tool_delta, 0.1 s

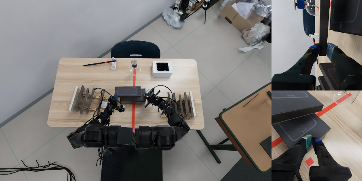R 58 1130 363, -61 56 56, 68 0 74, 0. L -149 1078 333, 29 39 87, 0 91 -41, 13. Camera 1210, -1 94 33, 100 1 0

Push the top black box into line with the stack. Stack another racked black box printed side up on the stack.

R498499500501500500500 L502500500501500500487
